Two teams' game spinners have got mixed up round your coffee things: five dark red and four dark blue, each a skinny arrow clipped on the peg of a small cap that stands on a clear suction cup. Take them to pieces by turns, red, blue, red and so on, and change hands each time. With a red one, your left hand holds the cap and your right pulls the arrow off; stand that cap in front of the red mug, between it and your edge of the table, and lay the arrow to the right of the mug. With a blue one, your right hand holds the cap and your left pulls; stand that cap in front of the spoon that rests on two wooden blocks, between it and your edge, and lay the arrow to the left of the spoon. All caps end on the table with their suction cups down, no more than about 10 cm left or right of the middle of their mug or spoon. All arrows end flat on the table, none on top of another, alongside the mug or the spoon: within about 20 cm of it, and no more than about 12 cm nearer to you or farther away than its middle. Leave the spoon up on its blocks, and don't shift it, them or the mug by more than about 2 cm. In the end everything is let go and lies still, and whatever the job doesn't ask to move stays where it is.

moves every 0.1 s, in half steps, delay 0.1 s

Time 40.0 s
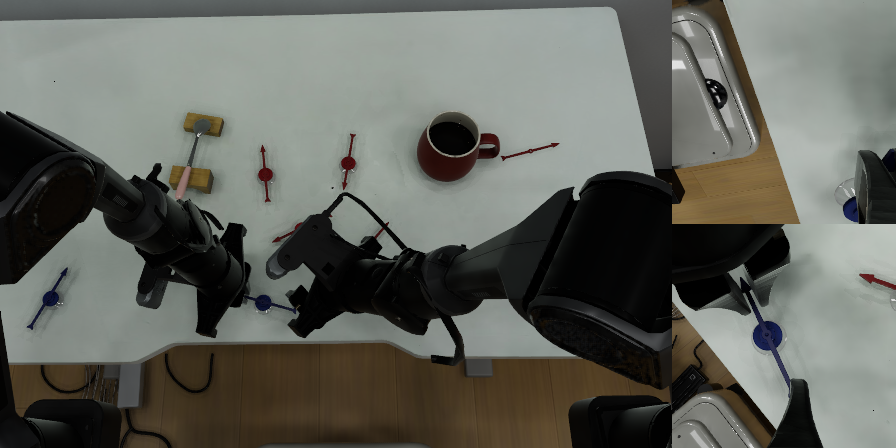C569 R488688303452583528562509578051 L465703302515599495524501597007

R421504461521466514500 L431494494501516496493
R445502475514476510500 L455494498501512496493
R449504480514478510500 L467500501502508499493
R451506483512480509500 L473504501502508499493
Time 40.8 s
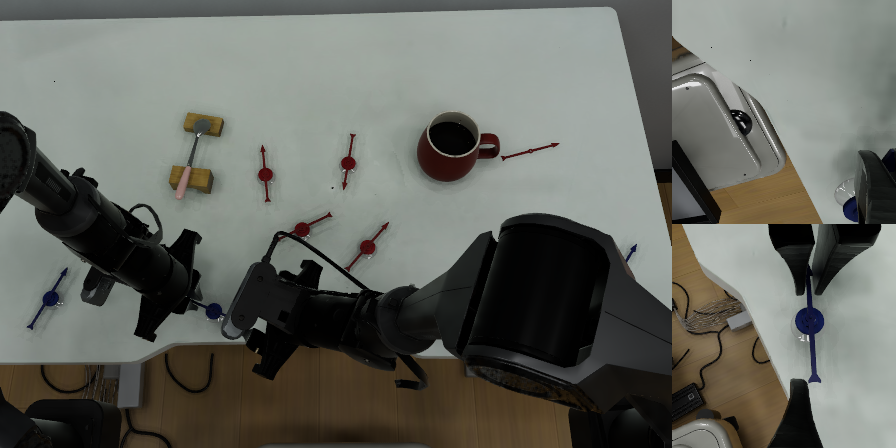C569 R472690294437574526539501592051 L450704300516599494535500594008

R475512502503494505500
R475512502503496503500
R475512502
R477512502503496503500
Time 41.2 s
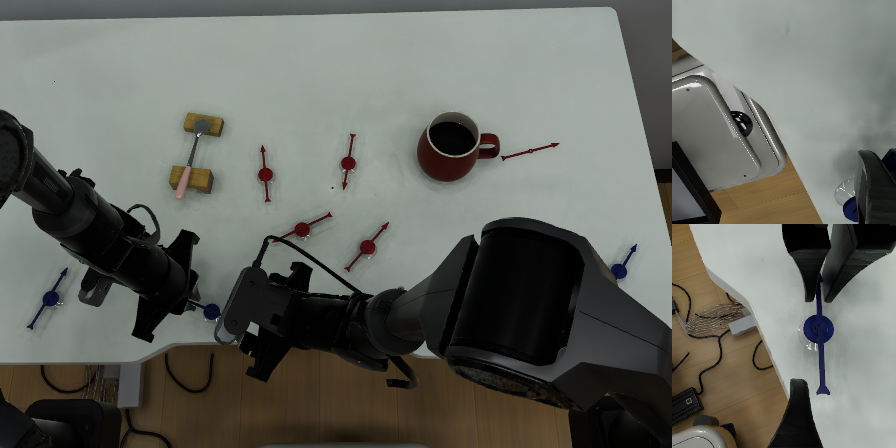C569 R469692294436572525536500593051 L450704300516599494535500594008

R479510503
R484508504
R488504505
R491502504
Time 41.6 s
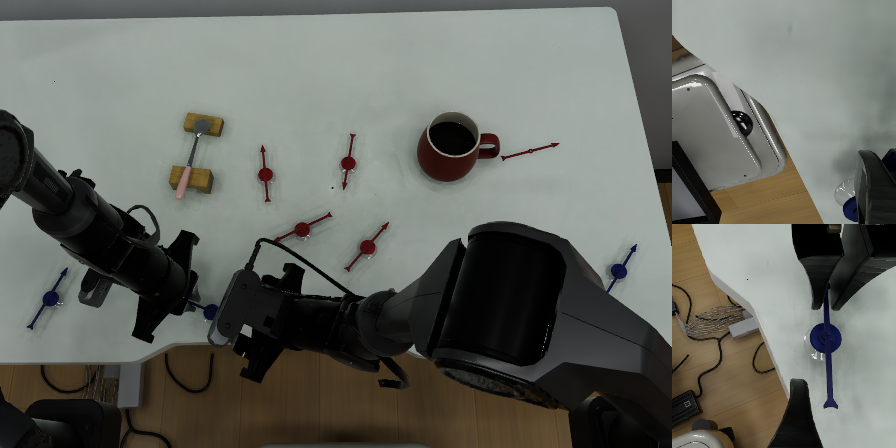C569 R467693294435572525536499593051 L450704300516599494535500594008

R493502504
R493502502
R493502502
R493500502
R495500503
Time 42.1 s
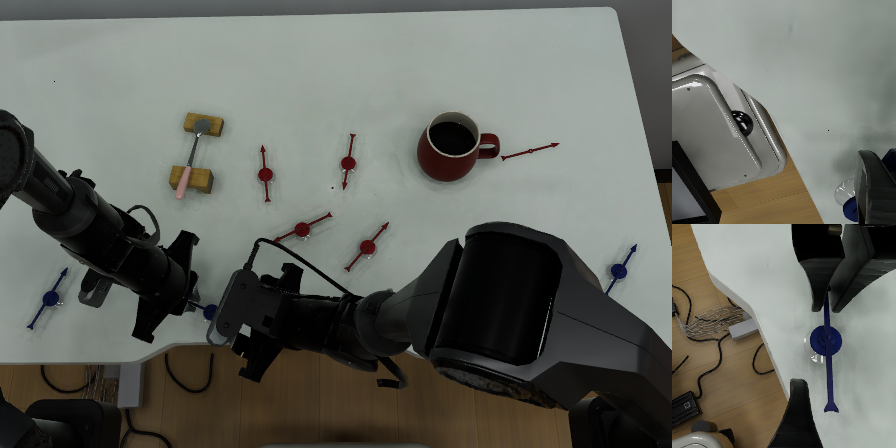C569 R466694294435571525536499593051 L450704300516599494535500594008

hold
hold
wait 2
R483514502499504502491
R465528505499508502491
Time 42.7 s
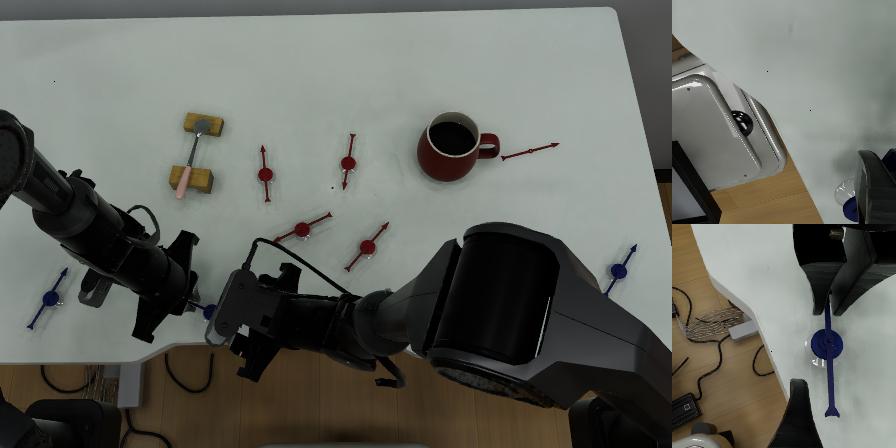C569 R466694294434571525535499594049 L450704300516599494535500594008

R456538511500508500495
R460540512500508500500
R477530510499506498500
R485528509499504498500
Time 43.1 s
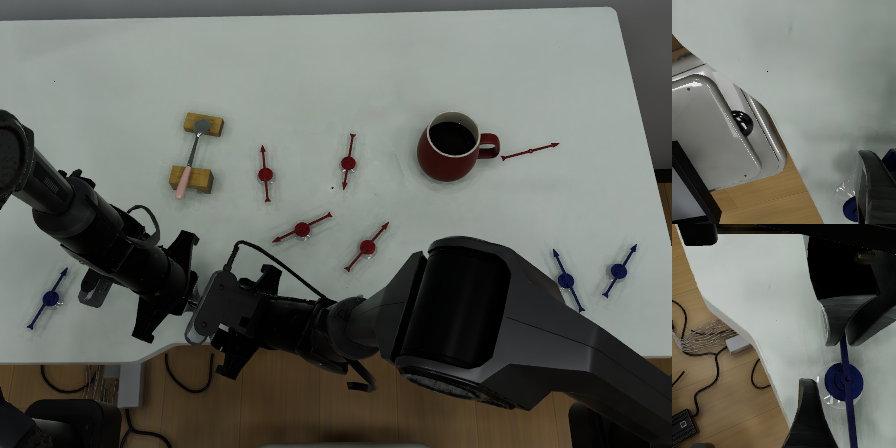C569 R458699296434569528538499592042 L450704300516599494535500594008

R486526507
R491520504
R493516502
R495514503
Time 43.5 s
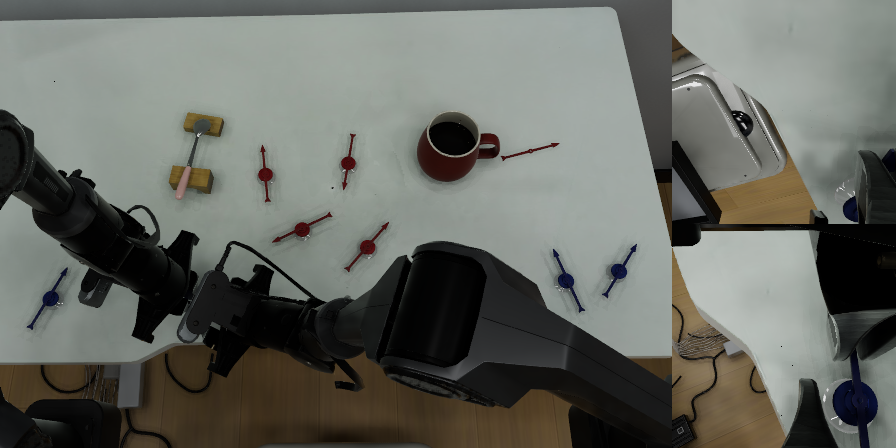C569 R456702297434569529539499592042 L450704300516599494535500594008

R498512501
R502510501
R504506499
R504506499
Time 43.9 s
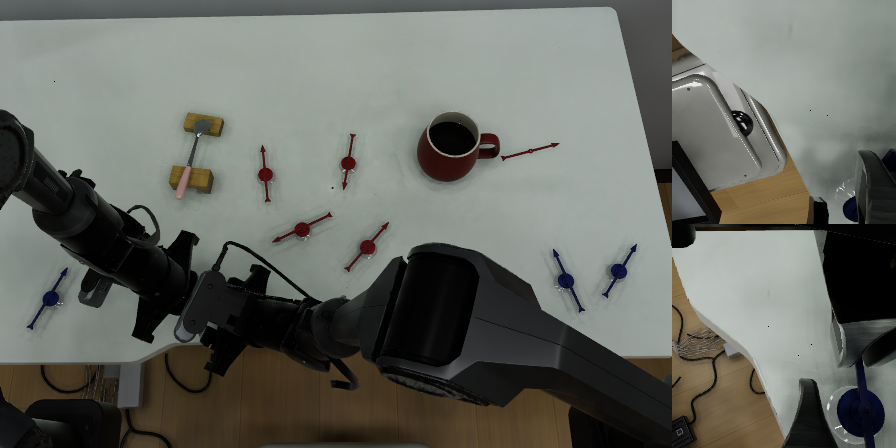C569 R455703298434569529539499592042 L450704300516599494535500594008

R504504499
R504504499
R504504499497502497469
R502502499499502498469
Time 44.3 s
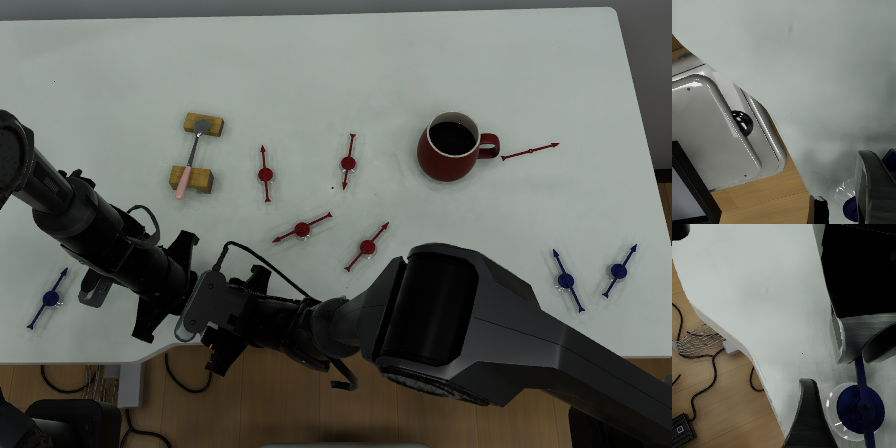C569 R455704298435570529539499592036 L450704300516599494535500594008

R500500500498502499483
R500498500500500500490
R500498500500500500490 L499494502
R500500500500500500490 L499488502
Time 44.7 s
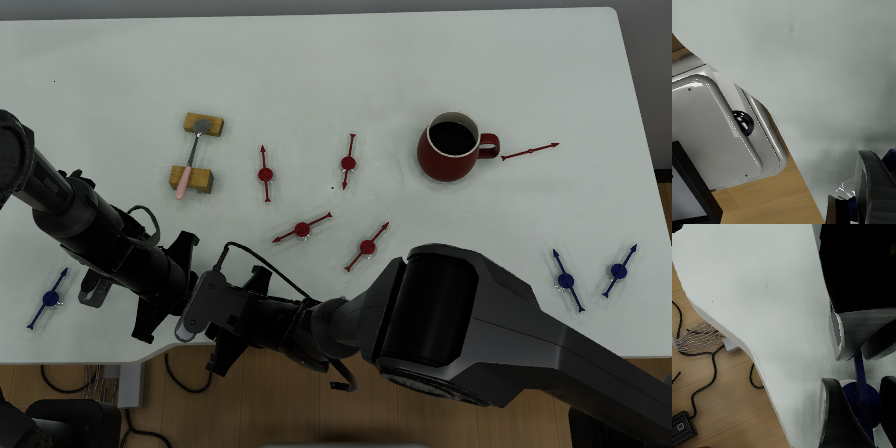C569 R455704298435571529539499592022 L450704300516599494535500594008

L501488502
L501482504
L503478505
L503476505
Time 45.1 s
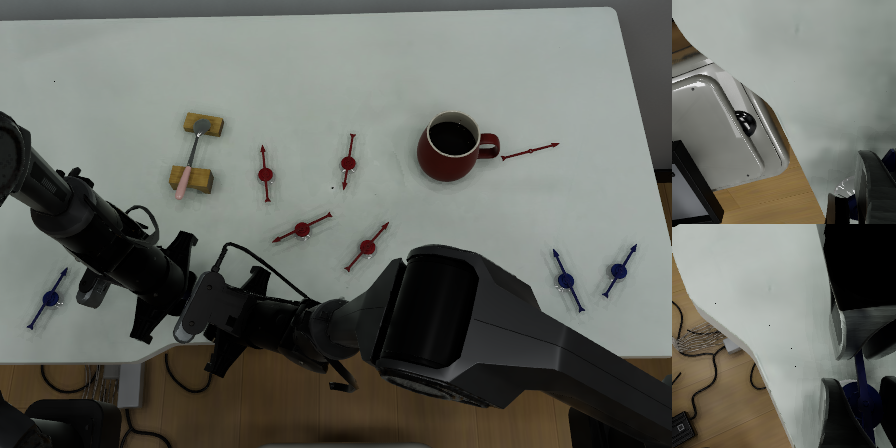C569 R455704297435570528539499592022 L449703300515599493535501594008

L505480505
L503488505
L501492504
L501492504
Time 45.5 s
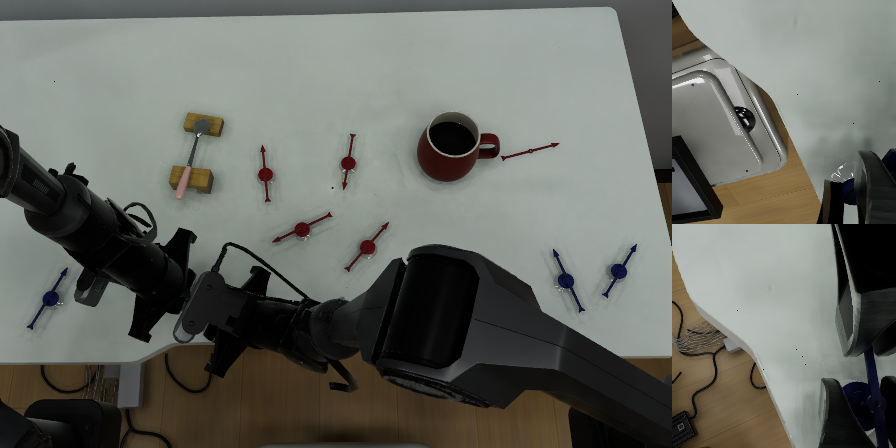C569 R455704297435571528539499592022 L449701300516598493534501594008

L501494504
L501494504
L501496502
L501496502
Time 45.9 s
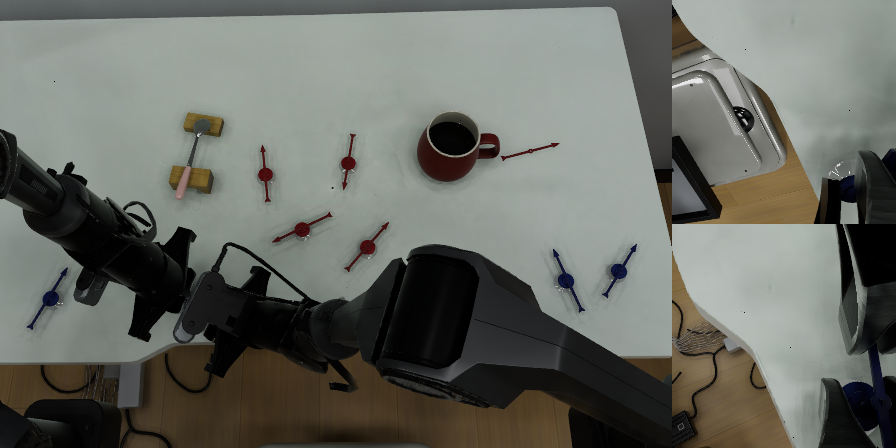C569 R455704297435571528539499592022 L450701300516599494534501594008

hold
hold
hold
hold
